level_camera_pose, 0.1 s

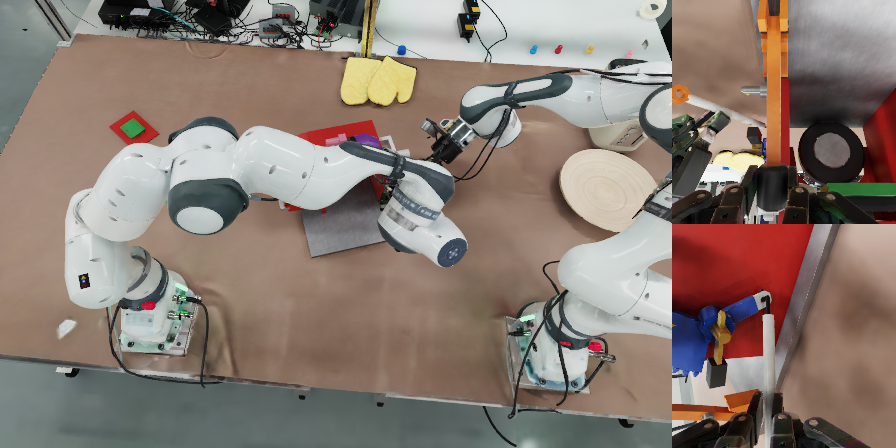R 237 1040 650, -65 61 -45, 43 79 44, 9. L 168 948 575, -19 59 78, -97 0 -24, 26. Camera 1110, 1 90 44, 100 -1 0
R559760413435561455543579544009 L542737394481559578403500476026

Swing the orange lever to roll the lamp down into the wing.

R556758408431563464555577532000 L542737395480559578403499476000
